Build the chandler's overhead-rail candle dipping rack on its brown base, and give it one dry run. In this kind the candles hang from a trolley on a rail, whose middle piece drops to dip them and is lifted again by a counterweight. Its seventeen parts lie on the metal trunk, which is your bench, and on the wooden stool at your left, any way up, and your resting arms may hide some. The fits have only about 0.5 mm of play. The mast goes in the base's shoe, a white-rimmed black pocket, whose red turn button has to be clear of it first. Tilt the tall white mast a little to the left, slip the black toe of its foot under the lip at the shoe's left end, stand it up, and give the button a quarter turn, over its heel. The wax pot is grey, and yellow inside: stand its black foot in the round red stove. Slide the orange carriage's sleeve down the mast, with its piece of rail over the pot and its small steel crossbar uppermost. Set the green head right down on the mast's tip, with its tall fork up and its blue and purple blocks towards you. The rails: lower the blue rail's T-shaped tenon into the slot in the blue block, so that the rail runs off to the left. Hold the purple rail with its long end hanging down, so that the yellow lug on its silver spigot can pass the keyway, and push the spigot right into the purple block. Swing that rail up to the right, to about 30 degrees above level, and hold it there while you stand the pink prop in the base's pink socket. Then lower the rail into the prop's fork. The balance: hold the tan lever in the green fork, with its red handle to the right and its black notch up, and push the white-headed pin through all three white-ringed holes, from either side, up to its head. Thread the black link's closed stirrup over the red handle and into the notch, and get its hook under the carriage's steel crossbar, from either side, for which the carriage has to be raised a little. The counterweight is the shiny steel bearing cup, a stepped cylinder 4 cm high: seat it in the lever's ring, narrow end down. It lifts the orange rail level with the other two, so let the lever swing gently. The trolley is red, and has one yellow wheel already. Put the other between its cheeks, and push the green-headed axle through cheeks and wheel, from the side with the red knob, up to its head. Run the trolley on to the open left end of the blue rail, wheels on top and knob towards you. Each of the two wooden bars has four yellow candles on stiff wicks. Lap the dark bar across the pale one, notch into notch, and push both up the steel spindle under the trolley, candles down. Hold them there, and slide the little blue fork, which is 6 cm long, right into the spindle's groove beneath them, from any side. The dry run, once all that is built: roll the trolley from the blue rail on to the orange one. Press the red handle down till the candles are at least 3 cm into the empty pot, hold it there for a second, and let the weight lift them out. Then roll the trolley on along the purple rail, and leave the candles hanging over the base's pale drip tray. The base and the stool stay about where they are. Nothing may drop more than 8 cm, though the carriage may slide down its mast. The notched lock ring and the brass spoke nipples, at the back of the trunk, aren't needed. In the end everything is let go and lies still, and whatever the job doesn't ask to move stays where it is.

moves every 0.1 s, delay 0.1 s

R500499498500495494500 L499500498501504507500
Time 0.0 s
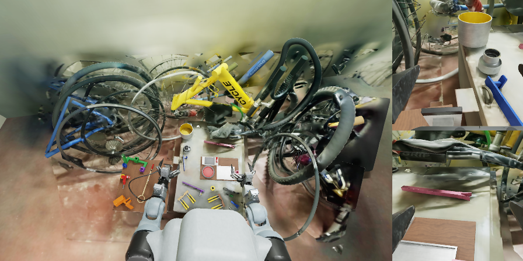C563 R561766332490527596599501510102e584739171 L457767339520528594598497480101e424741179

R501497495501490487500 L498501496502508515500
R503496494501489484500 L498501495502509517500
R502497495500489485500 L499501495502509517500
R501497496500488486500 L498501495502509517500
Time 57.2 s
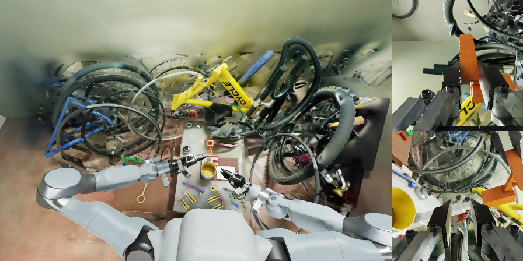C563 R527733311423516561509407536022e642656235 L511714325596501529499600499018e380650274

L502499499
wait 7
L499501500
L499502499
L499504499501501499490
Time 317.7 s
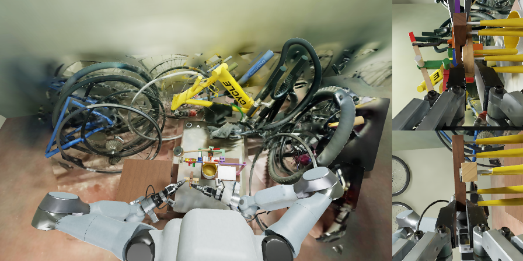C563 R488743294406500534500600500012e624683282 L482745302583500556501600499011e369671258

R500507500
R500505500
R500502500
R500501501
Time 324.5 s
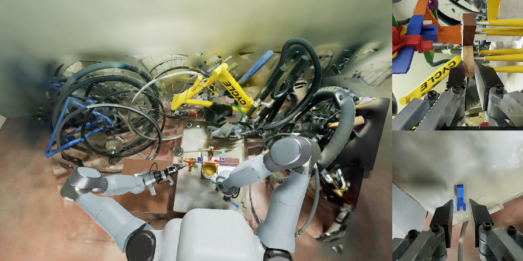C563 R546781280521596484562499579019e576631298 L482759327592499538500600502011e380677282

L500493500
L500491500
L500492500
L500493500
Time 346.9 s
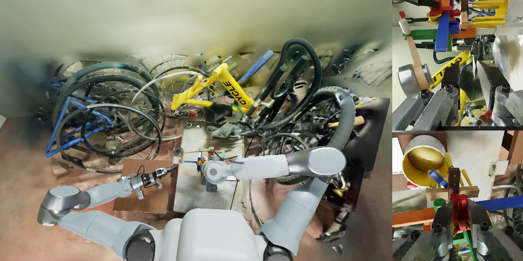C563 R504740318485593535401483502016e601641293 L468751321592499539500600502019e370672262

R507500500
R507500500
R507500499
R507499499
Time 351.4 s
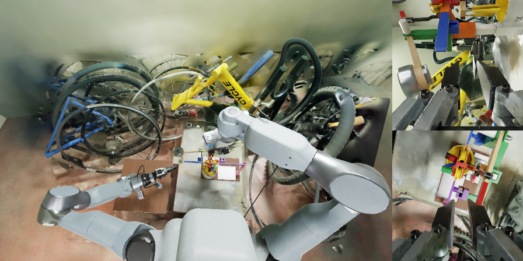C563 R523704324495600501471497596016e595609267 L468751321592499539500600502019e370672262

R503501509498515512500e515502489
R503503508498513512500e510498486
R505502508500511509500
R504502506500509507500
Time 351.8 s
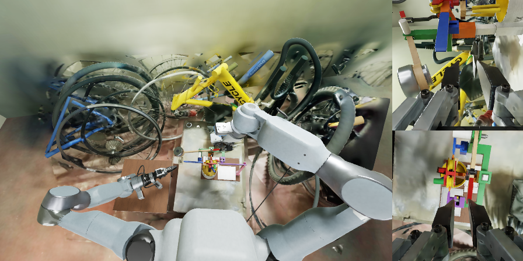C563 R524704328478598502492496600016e601611264 L468751321592499539500600502019e370672262

R501502504499509508500
R501503505499510509500e504497488
R502504505499509509500e499492486
R505502504500505503500
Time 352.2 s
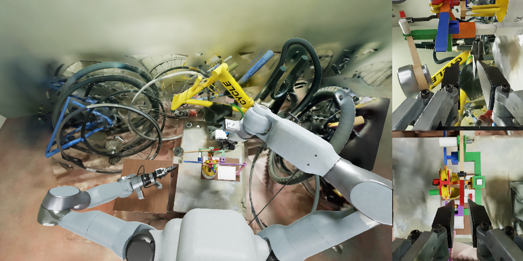C563 R524704331466594505506497600016e606613260 L468751321592499539500600502019e370672262

R503501501
hold
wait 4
R497507499
R495513499501499500500
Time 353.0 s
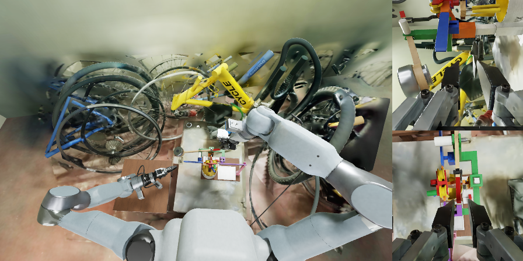C563 R524705332464593506509497600016e605611259 L468751321592499539500600502019e370672262

R494517497e488492501
R494516497e484489500
R500510499
R501504499
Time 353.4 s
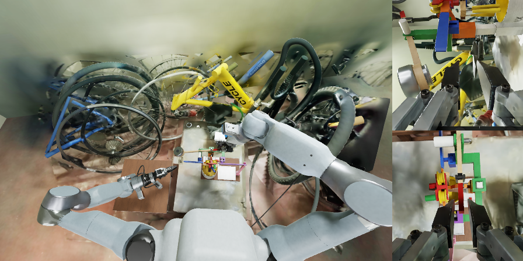C563 R522711331464593506507496600016e602609260 L468751321592499539500600502019e370672262

R500501500500500501483
R500500500500500501483
R500500500500500500491
R500500500500500500495
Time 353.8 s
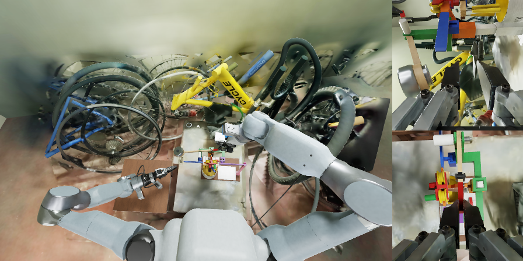C563 R522711331464593506508496600006e602610260 L468751321592499539500600502019e370672262

R500500500500500500495
R500500500500500500495
R502507500501500508495
R504514500501500516495
R505519498500500519494
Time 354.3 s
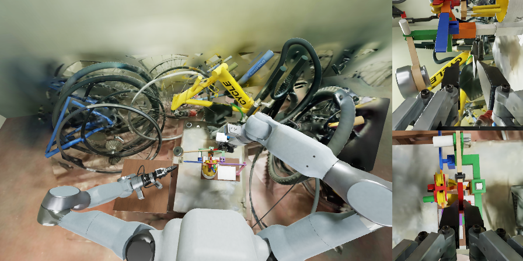C563 R523712331457590507507495600006e606613259 L468751321592499539500600502019e370672262

R504519498501499518494
R503519497500499518494
R502519497500500518494
R501519499500500518494
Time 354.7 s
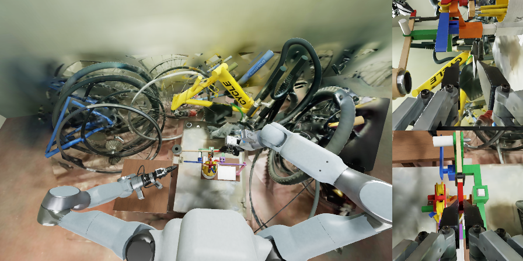C563 R524720331432573509508495600006e622628258 L468751321592499538500600502019e370672262

R500518499500500517494
R500513499500500510494
R500511499500500508494
R499510500501500510494
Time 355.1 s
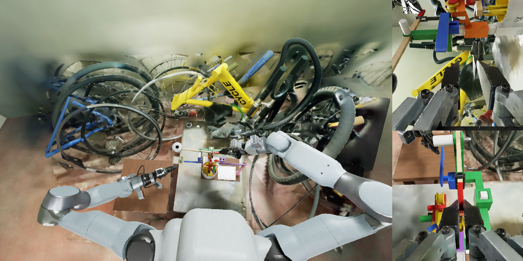C563 R524724332420559509508495600006e629639258 L468751321592499538500600502019e370672262

R499511499500500510494
R499509499500500507494
R499508500500500507494
R499509499500499507494
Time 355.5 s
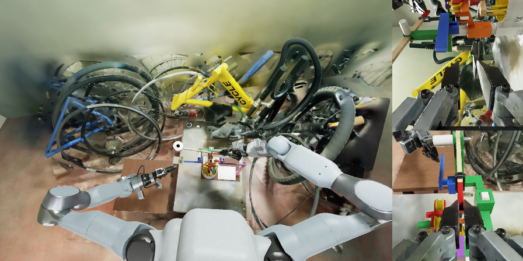C563 R523727332414550510508496600006e631645259 L468751321592499538500600502019e370672262

R499509499500499507494
R500506499499500504494
R500504499
R500503499
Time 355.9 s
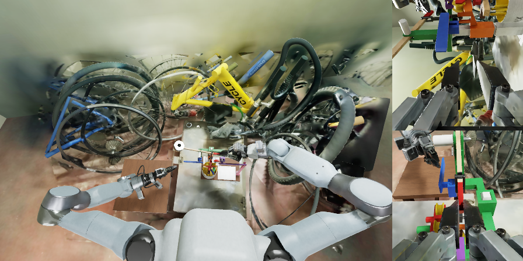C563 R523729332410543509508496600006e632648261 L468751321592499538500600502019e370672262

R501503499
R501503499
R501503499
R501502499
R501502499
R501502499
R501502500
R501502500
R500502500
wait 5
R503495499500500494494
R505489498499500487494
R504484498500500484495
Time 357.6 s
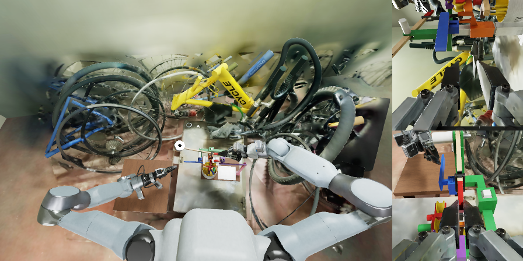C563 R523728331413548509508497600006e631646260 L468751321592499538500600502019e370672262

R503483498500500484495
R501482498500500484494
R500482499499500484494
R499482499499500483494
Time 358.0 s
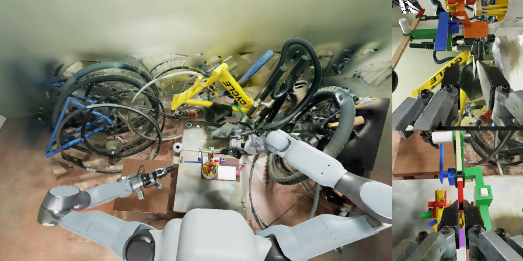C563 R525723331427568508509497600006e626634258 L468751321592499538500600502019e370672262

R498481500500500483494
R497482500500500484494
R497483500499500485494
R496484500499499487494
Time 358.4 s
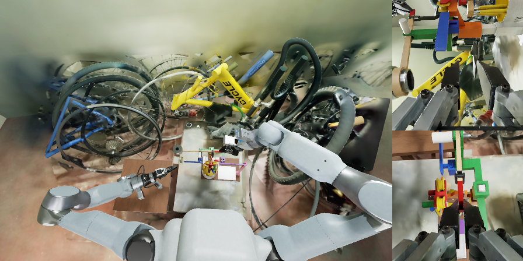C563 R524717331446584508509497600006e616620258 L468751321592499538500600502019e370672262

R496486500500499489494
R496488500500500491494
R496489499500500492494
R497493499500500495494e481485498
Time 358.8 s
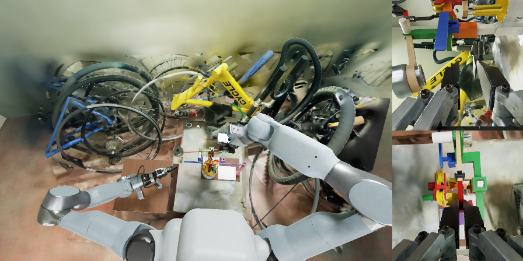C563 R524713331461592507508496600006e606612259 L468751321592499538500600502019e370672262

R497496500e489491497
R499497500
R499497499
R498498499
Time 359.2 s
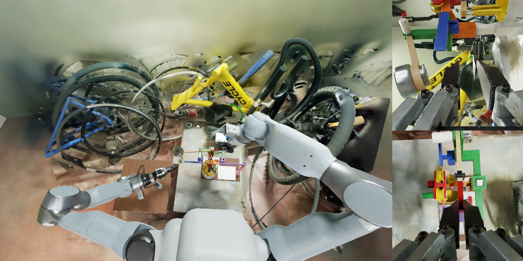C563 R523712331464593507508496600006e601609259 L468751321592499538500600502019e370672262

R498498499
R498498499
R498498499
R498498499
R499498500
R499498500
R499498500
R499498500
R499498500
R499498500
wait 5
R500500500500500500514
R500500500500500500512
R501501500500500500509
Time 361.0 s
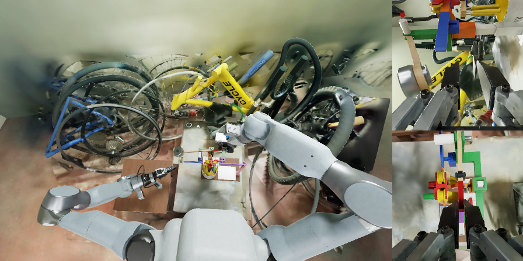C563 R523711331463593506508496600011e601609259 L468751321592499538500600502019e370672262

hold
hold
hold
hold
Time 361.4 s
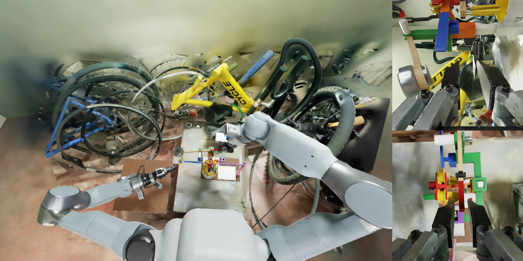C563 R523711331463593507508496600016e602609258 L468751321592499538500600502019e370672262

R503496500
R505490500
R506486500501499500500
R506486500502498499500e492490487
R502489496504493497500e489488487
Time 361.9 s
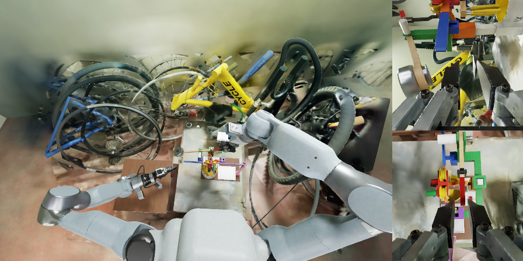C563 R525707330463593506505496600016e601607255 L468751321592499538500600502019e370672262

R500492493506489496500
R497496490506486495500
R496498489507484495500
R494501490507483495500
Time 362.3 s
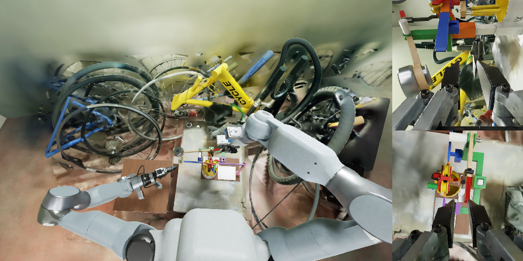C563 R524704328467594508489487599016e599605252 L468751321592499538500600502019e370672262

R494503491507483494500
R494506491507483494500
R494507491507483494500
R495509492507484494500
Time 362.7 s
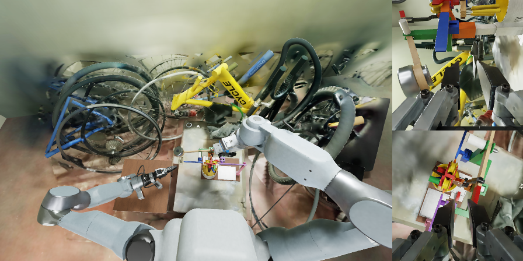C563 R523706325472595511463479591016e597603251 L468751321592499538500600502019e370672262

R494509493507484494500
R494512492506483494500
R494514492506483494500
R494517492506484493500
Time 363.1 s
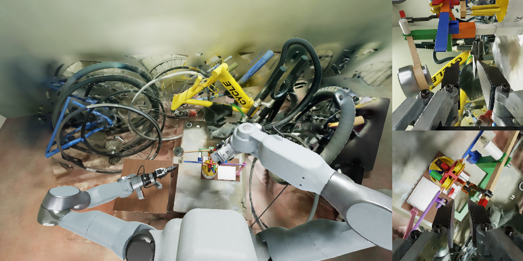C563 R521710322477596516441474576016e595602251 L468751321592499538500600502019e370672262

R494518492506484493500
R494519491506483494500e495500507
R495520492507483494500e496501507
R494521491506483494500
